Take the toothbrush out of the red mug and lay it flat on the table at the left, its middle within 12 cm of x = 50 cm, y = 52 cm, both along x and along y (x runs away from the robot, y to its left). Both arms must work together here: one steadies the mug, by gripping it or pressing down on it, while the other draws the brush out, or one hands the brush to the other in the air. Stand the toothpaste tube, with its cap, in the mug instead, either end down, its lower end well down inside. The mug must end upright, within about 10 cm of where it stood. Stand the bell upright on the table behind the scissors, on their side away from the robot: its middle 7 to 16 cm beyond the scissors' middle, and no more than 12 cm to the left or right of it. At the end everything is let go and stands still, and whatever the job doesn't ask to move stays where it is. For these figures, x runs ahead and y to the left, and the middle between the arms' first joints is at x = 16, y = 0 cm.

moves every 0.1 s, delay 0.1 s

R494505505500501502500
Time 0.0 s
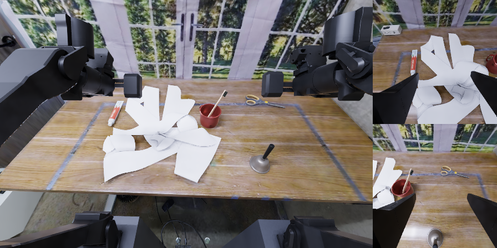C547 R572569348501566575600501498087 L447570354502567574600501497087

R488509510499502504500
R477518521498505507500
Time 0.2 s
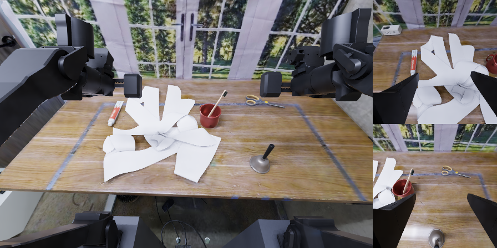C547 R571570350500566575600503497087 L447570354502567574600501497086

R470525528498508509500
R462531534499511511500
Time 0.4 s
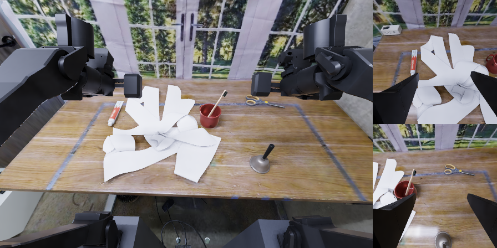C547 R566574354500568574600507493087 L448570354502567574600501497086

R460533537499512512500
R458533538499514512500
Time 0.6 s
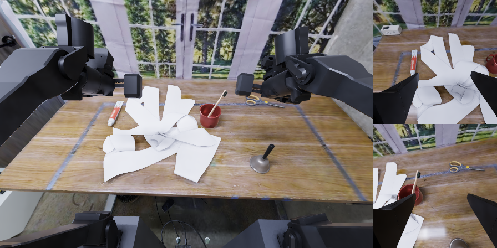C547 R558581361501568573598514485087 L448570354502567574600501497086

R459533538500515512500
R461530536502515511500
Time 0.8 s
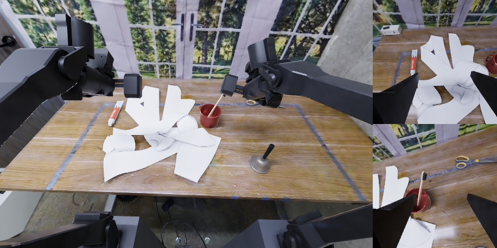C547 R550589368503570572595521475087 L448570354502567574600501497086

R464529534502515510500
R473521526502512507500
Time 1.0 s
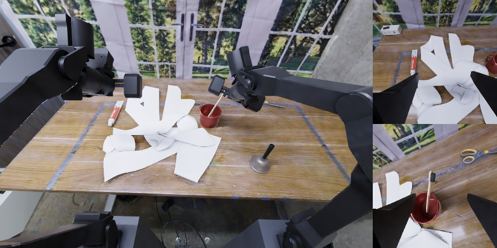C547 R542595376507569572590527466087 L448570354502567574600501497086

R480515519502509505500
R491506509501504503500
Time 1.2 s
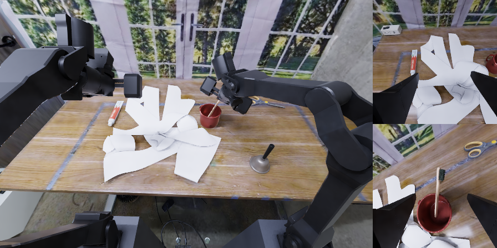C547 R537600380510569572586531459087 L448570354502567574600501497086

R497501503
hold
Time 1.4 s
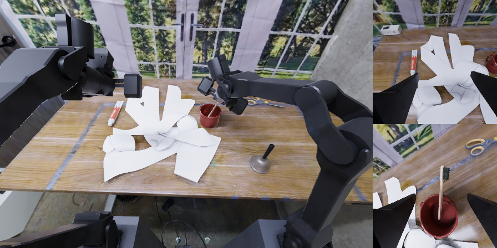C547 R535602382510569572584533457087 L448570354502567574600501497086

R500497501
R501498501
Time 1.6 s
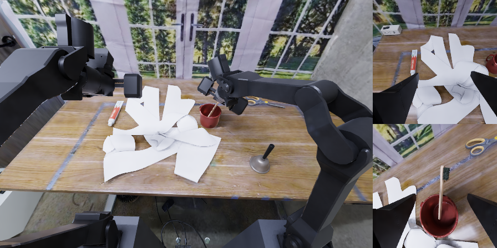C547 R535601382510569572584533457087 L448570354502567574600501497086

R501498501
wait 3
R501504506501500500481
R503509511501501500481
R504514517501501501475
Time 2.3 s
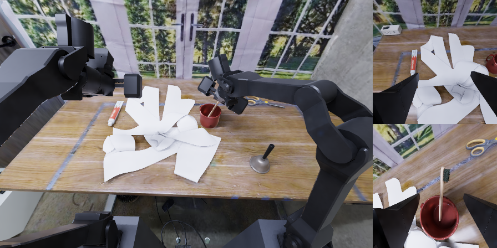C547 R536602383510568573584533457067 L448570354502567574600501497086

R504516520501500501488
R503513517501499501472
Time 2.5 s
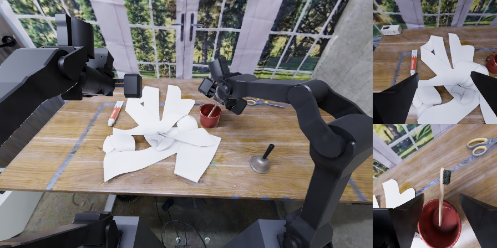C547 R537605386510568573583534456049 L448570354502567574600501497086

R502509513501500500490
R501505506501500500461
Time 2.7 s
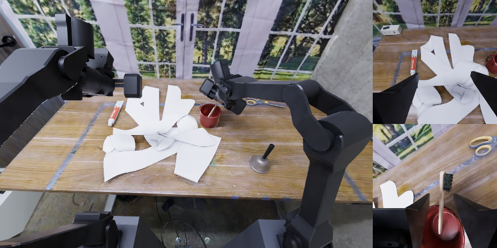C547 R538608390510568573583534457030 L448570354502567574600501497086

R500502502501500500478
R500501500500500500486
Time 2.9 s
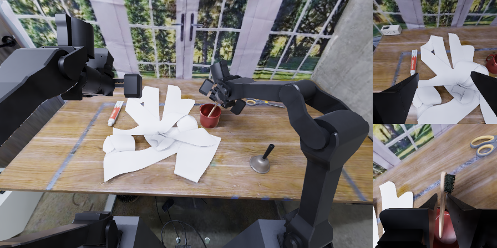C547 R537609391510567573583535457009 L448570354502567574600501497086

hold
hold
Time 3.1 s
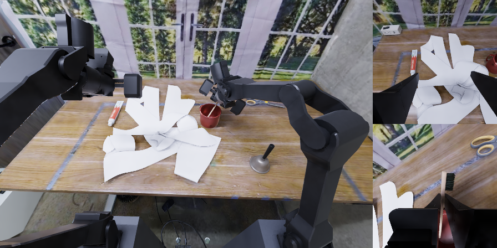C547 R537609391510567574583535457004 L448570354502567574600501497086

hold
hold
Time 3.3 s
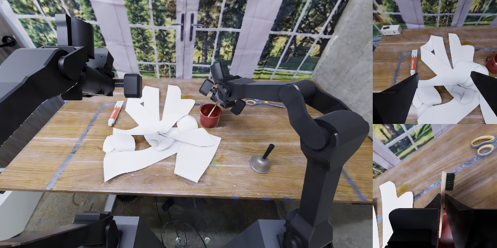C547 R537609391510567574583535457004 L448570354502567574600501497086

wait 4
R500490500
R500480500
R500459499
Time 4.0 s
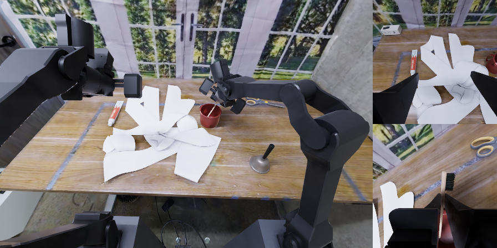C547 R537607391510567573583535457004 L448570354502567574600501497086

R500447499
R498442496501497498497
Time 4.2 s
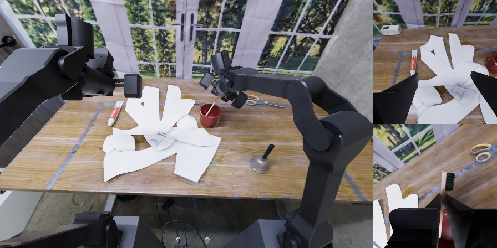C547 R537598391510567573583535457004 L448570354502567574600501497086

R497446493501494496497
R491466487503487490497
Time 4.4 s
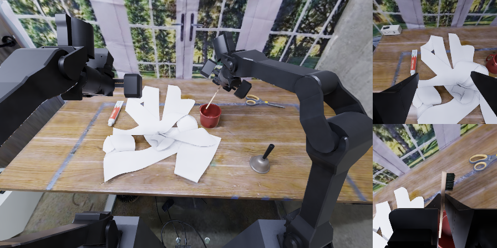C547 R537587391509566574585534459004 L448570354502567574600501497086

R487484482504481485497
R481499477507475479497
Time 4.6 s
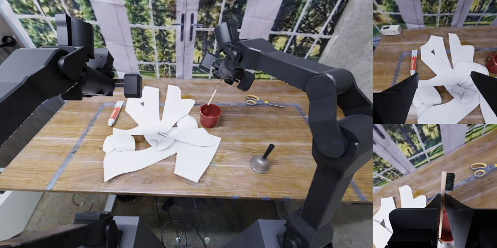C547 R535580388506564576591528469004 L448570354502567574600501497086

R479503473508472476497
R478505471511471475497
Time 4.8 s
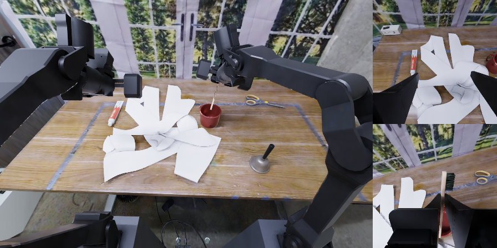C547 R531580383500560580598515488004 L448570354502567574600501497086

R478504471512472475497
R478504471513473475497
